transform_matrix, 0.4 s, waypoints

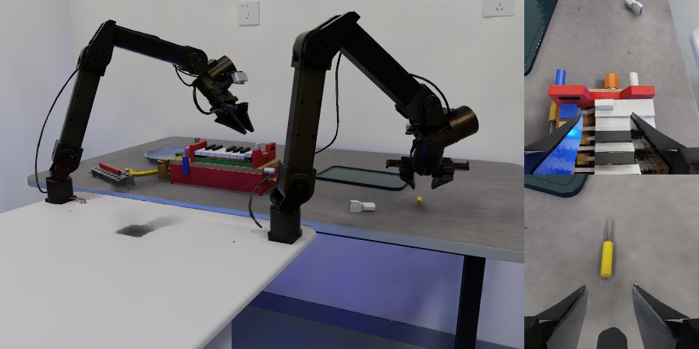R 289 -534 62, 63 10 -77, 16 -99 0, 37. L 307 -68 163, -4 -71 -70, -100 2 5, 40. Camera -817 -631 371, 88 40 -26, 41 -91 -1
right matrix: 0.762 0.159 0.628 0.289 0.122 -0.987 0.101 -0.534 0.636 0.000 -0.771 0.062; gripper: 0.037
left matrix: 0.020 -0.999 -0.045 0.307 -0.706 0.018 -0.708 -0.068 0.708 0.046 -0.705 0.163; gripper: 0.040

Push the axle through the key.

right matrix: 0.753 0.175 0.635 0.291 0.127 -0.984 0.121 -0.531 0.646 -0.010 -0.763 0.064; gripper: 0.038
left matrix: 0.010 -1.000 -0.024 0.310 -0.709 0.010 -0.705 -0.068 0.705 0.024 -0.709 0.162
